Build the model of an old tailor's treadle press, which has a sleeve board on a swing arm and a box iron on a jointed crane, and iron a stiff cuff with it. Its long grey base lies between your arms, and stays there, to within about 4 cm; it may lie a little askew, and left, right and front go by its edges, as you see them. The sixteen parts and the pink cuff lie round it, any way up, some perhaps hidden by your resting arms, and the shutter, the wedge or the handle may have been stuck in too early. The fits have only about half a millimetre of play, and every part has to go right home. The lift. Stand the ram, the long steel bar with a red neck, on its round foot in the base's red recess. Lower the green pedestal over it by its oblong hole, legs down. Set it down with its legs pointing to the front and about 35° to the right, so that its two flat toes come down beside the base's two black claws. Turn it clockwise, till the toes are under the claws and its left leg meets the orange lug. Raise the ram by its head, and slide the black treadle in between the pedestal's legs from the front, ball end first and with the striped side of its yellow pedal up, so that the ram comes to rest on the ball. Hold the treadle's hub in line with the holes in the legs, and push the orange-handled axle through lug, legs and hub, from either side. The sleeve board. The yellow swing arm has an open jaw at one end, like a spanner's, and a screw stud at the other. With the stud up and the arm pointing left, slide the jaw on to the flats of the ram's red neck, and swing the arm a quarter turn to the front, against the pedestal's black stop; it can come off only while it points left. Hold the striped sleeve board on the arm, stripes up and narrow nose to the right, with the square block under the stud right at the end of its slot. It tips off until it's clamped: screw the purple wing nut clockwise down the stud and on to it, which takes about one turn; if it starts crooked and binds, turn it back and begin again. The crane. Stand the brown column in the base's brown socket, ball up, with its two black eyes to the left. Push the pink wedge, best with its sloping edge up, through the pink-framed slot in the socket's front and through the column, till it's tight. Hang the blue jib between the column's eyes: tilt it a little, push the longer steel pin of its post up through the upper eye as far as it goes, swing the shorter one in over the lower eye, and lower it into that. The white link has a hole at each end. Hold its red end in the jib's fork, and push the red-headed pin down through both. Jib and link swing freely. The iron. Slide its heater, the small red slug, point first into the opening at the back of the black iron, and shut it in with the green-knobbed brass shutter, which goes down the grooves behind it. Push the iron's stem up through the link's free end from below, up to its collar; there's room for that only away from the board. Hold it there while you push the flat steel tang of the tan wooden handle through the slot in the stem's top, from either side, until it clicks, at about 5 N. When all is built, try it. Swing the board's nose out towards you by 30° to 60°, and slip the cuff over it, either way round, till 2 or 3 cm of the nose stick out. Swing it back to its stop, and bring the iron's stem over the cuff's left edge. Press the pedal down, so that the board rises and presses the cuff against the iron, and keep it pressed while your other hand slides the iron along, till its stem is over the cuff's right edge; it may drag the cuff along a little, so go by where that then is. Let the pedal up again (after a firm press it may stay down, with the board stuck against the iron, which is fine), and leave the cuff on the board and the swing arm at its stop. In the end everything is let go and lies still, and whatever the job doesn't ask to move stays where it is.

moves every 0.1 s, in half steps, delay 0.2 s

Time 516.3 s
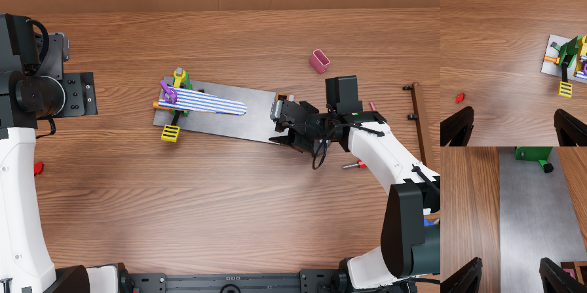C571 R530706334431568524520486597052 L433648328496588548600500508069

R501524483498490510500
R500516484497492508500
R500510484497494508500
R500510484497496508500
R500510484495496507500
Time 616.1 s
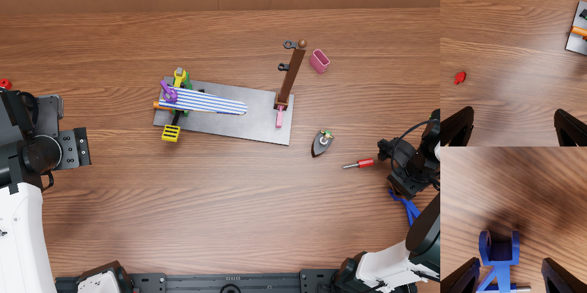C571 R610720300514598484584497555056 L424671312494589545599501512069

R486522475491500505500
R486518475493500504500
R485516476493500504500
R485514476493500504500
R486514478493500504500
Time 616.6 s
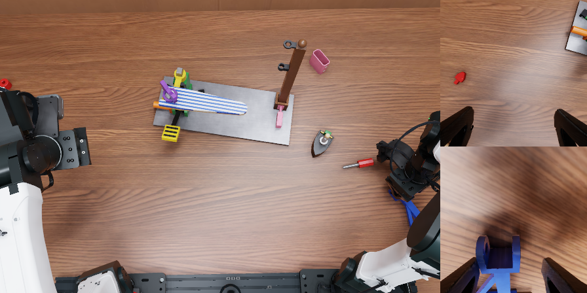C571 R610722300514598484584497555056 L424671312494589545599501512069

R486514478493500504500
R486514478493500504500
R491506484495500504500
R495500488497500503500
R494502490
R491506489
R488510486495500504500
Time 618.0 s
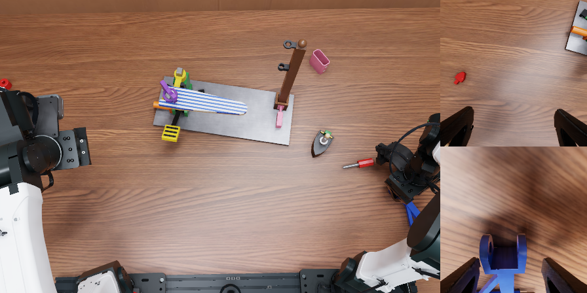C571 R610723298514597482584498555056 L424671312494589545599501512069

R489508488
R488508489
R491504489
R495500491498500501500
R492504491
R488508489497500503500
R488508489
R489508488
R489508488
R489508488
R489508488
R489508488
R491506492
R495502497
R496500498
R496500501
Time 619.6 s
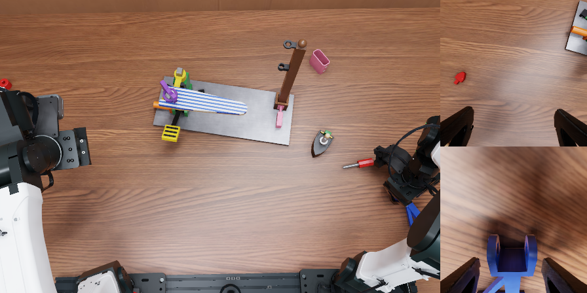C571 R609724297513597481584500555056 L424671312494589545599501512069

R496500501500500500460
R497500500500500500460
R497500500498500501466
R497500500500500500468
R497500500500500500467
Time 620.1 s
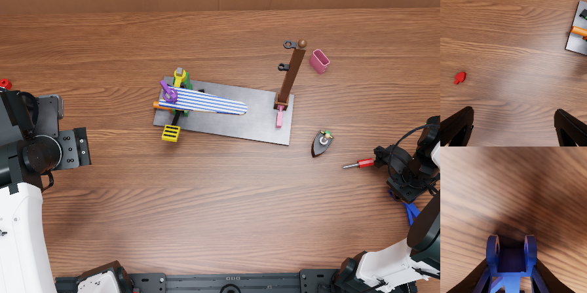C571 R609724297513597481584500555034 L424671312494589545599501512069

R497500500500500500467
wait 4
R497476497 L518496508502504496500
R500452494 L539492517502510493500
R497436500 L563486527504516486500
R502426520512498495490 L578480535506522479500
R505440530514498495490 L566482530506518479500
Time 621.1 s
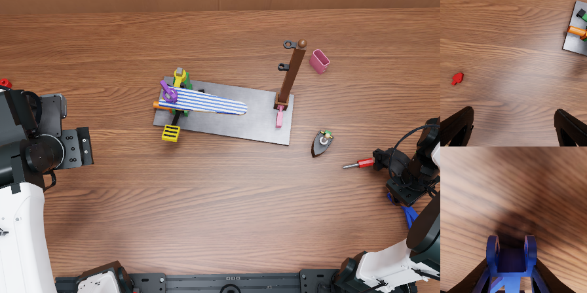C571 R607721293510597476584505555034 L428670314496589546600499509069

R494450529519492497490 L572480530507520478500
R483456529524486500490 L581478532507522475500
R474454528528482502490 L591474537509524474500
R463460524528478505490 L594474540510524472500
R453470520525476507490 L595472542511526470500
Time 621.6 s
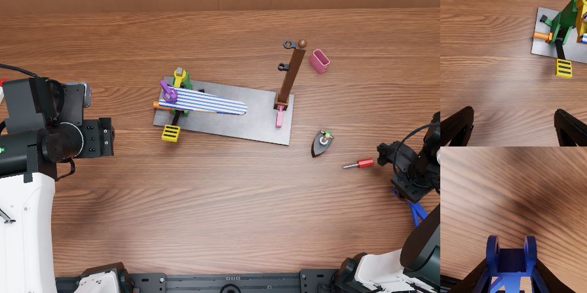C571 R607712297514598486581497558034 L441668319513587547599488496069

R452474521526476509490 L595472539509526471500
R450472522528476508490 L598470539509526471500
R449472524528476508490 L600468538509526471500
R449472524526476509490 L600470535508526469500
R450472522526476509490 L598470533508528469500
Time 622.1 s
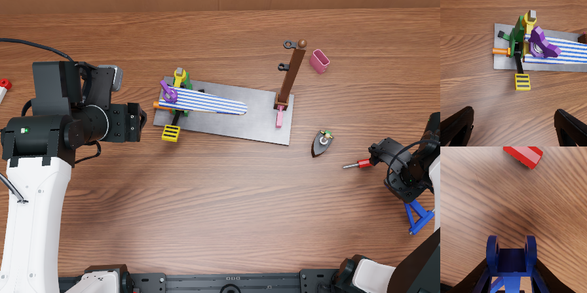C571 R599707300512599504573489567034 L458665327533581549594474480069

R449472521528476510490 L600470532508528469500
R448472522529476509490 L599468531506528471500
R448470522529474509490 L600468529506528471500
R446470521526474509490 L601468531506528471500
R446470521526474509490 L599470528506528471500
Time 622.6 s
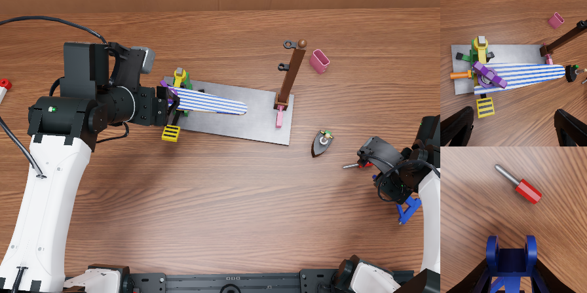C571 R591703303508598520565480573034 L473661334550573547586463466069

R446470521526474509490 L597470526503530470500
R445470519528474510490 L599470525503530470500
R445470519528476510490 L599468525506530471500
R441468520528474510490 L599468522506532471500
R438466520530472511490 L598468521505532472500
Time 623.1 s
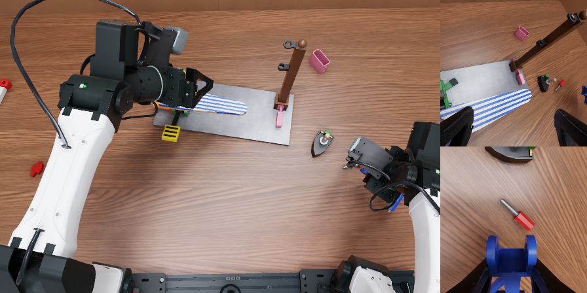C571 R583698306502593536555469578034 L490658342567561542573453451069

R445472516525474510490 L581474514503528476500
R442468516528472510490 L572478509501524477500
R435464520530470511490 L566476509501522480500
R426458519536466511490 L560476508501520483500
R422456518536464511490 L555480505502518485500
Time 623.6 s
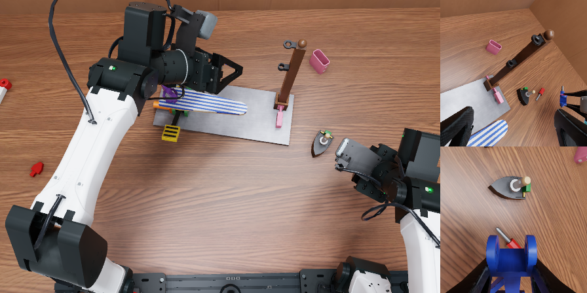C571 R573693310491584554543455578034 L505654348581548533558445439069

R422458518535464512490 L540486500501514489500
R422458515535464512490 L527488495499512493500
R424460513533464511490 L520488496500510494500
R423458512533464511490 L519490494500508494500
R423458512533464511490 L517496493499508496500
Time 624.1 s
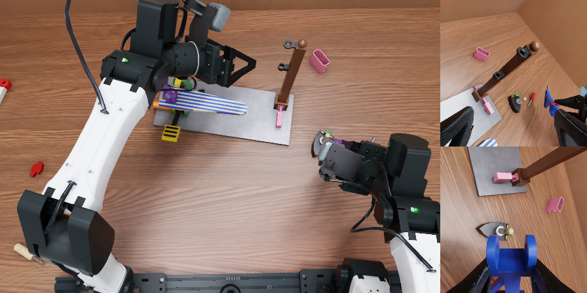C571 R561686315477569569531438572034 L510652349584544530552444436069

R426460509533464511490 L516496494499508496500
R426460506532464509490 L516496494499508496500
R426460506532464509490 L516496494499508496500
R426460506532464509490 L516496494499508496500
R426462506531464508490 L516496494499508496500
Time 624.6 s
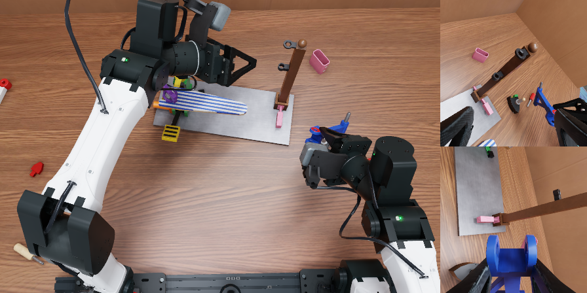C571 R547678320457547577519421558034 L510652349585544530552443436069

R427468505529464506490 L516496494499508496500
R427468505529464506490 L514496495500506497500
R429468504529464506490 L510498496
R429470504529464506490 L504496499
R430472502531464505490 L503498500
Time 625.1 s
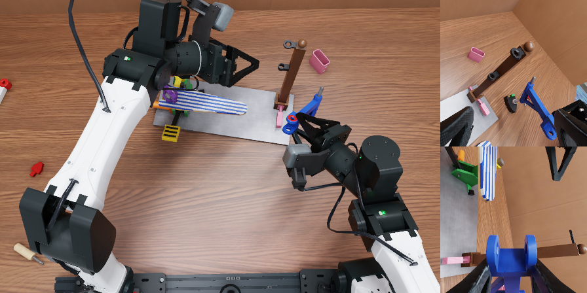C571 R533669325439524576513409540034 L512652348586543527549442435069

R433476503530464503490
R454486496517472501490
R466492501513478499490
R470482508517478501490
R479486518514484501490
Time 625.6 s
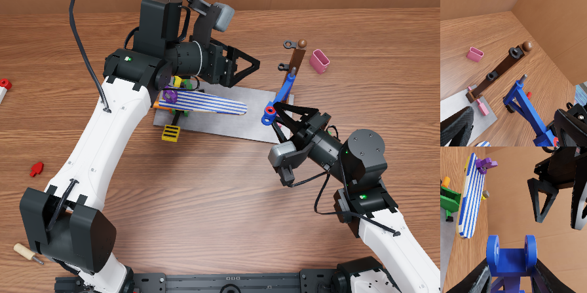C571 R524665328427510567511404526034 L512652348586543527549442435069

R490486519508488501490
R497476521508492501490
R500466518510494502490
R500462518513496502490
R503462519513496502490
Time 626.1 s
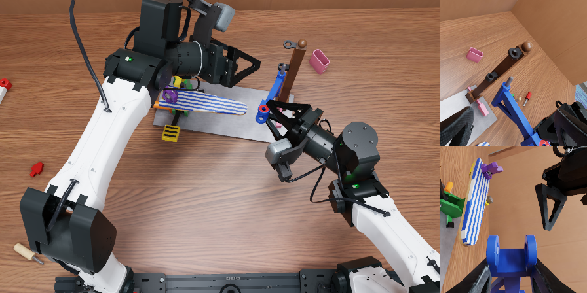C571 R522669330423509563509404526034 L512652348586543527549442435069

R506464522511496501490
R506466522510496502490
R503464519511496501490
R500466516511496501490
R499464511511496501490
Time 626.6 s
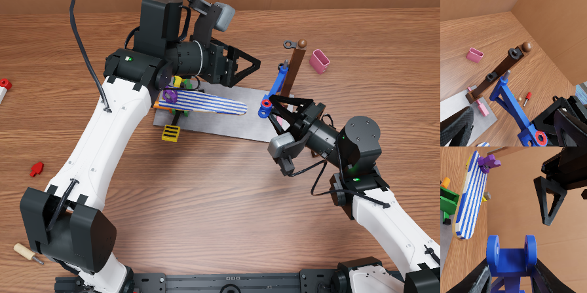C571 R523669333423509563510404525034 L512652348586543527549442435069

R498462510511496501490
R497462508513498502490
R498462507511498501490
R499466508510498502490
R498468507510498502490
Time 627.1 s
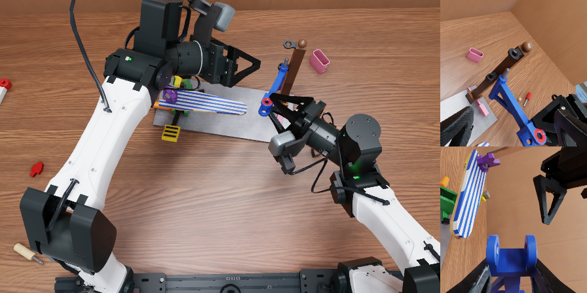C571 R523669334423508563510403524034 L512652348586543527549442435069

R498468507510498502490
R498468507508498501490
R498470507507498502490
R498470507507498502490
R498470507508498501490
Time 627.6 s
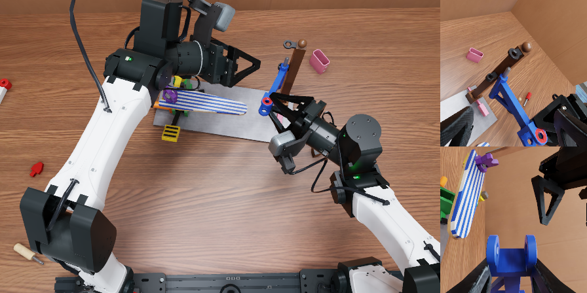C571 R523668334423508563510403524034 L512652348586543527549442435069

R498470507508498501490
R498470507507498502490
R498470507507498502490
R498470507508498501490
R498470507508498501490
R498470507508498501490
R498470507508498501490
R498470507508498501490
R498474507507498502490
R498482504
R501492502
R501494502
R501494502
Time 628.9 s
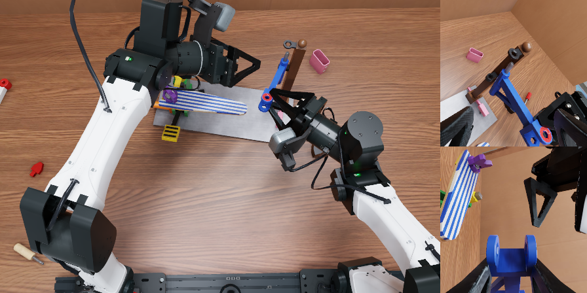C571 R523665335423506563510403521034 L512652348586543527549442435069

R501494502
R501494502
R498488501
R496482501500500500490
R495480504
R494474505
R495476504
R498482501
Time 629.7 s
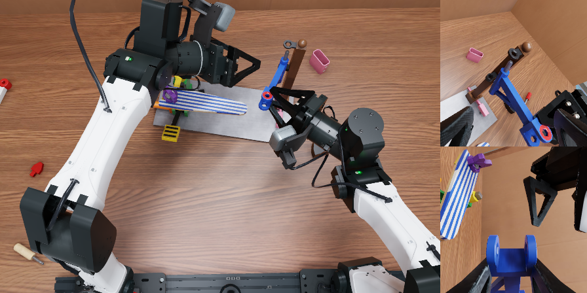C571 R523664336422507563510403523034 L512652348586543527549442435069

R499490498
R499492498
R499492498
R499492498
R497492497
R496492498
R499492498
R499492498
R500492500
R500492500
R500492500
R500492500
R499492498
R500492500
R499492498
R499492498
R499492498
R499492498
R499492498
R500494497
R500494497
R499494498
hold
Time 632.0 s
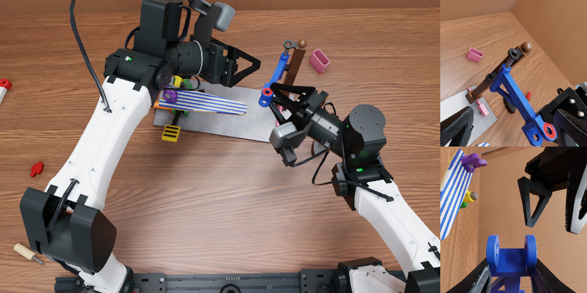C571 R523662336422506563510403522034 L512652348586543527549442435069

R499496498
R499496498
R497496500
R497496500
R497496500
R497496500
hold
hold
hold
R498498501
R500500500
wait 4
R500496503
R501492504
R501486504
R502482506
R504478505
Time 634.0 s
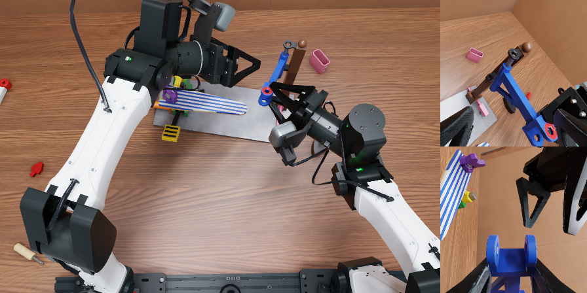C571 R522662336423506563510403522034 L512652348586543527549442435069

R504476505
R503476503
R503476503
R503478500
R503480500
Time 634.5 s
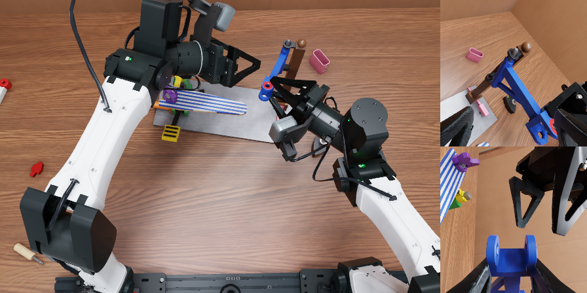C571 R522658338423506563510403522034 L512652348586543527549442435069

R503484500
R502488499
R503492497
R503492497
R503492497
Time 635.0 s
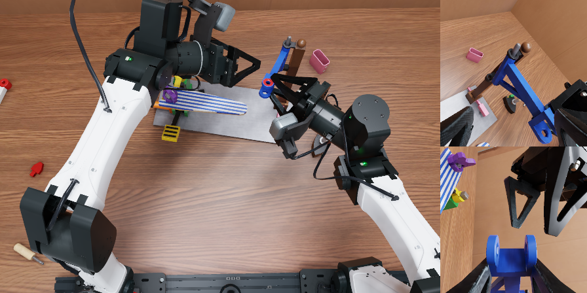C571 R522657338423507564510403522034 L512652348586543527549442435069

R503490497
R503490497
R500492497
R500492497
R500492497
R500492497
R500492497
R500492497
R500492497
R500492497
R499492498
R499492498
